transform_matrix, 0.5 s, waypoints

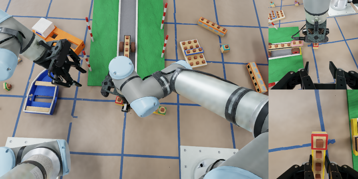R 287 -23 52, -3 -9 -100, 98 -18 -1, 32. L 316 160 226, -10 -56 -82, -99 17 0, 55. Camera -4 -44 900, 39 1 -92, 5 -100 1
right matrix: 0.182 0.983 -0.030 0.287 0.979 -0.184 -0.087 -0.023 -0.091 -0.014 -0.996 0.052; gripper: 0.032
left matrix: -0.139 -0.986 -0.095 0.316 -0.811 0.169 -0.560 0.160 0.568 -0.001 -0.823 0.226; gripper: 0.055

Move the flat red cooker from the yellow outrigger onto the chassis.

right matrix: 0.181 0.983 -0.032 0.286 0.979 -0.184 -0.090 -0.022 -0.095 -0.015 -0.995 0.047; gripper: 0.000
left matrix: -0.143 -0.985 -0.094 0.316 -0.812 0.171 -0.558 0.160 0.566 -0.003 -0.824 0.226
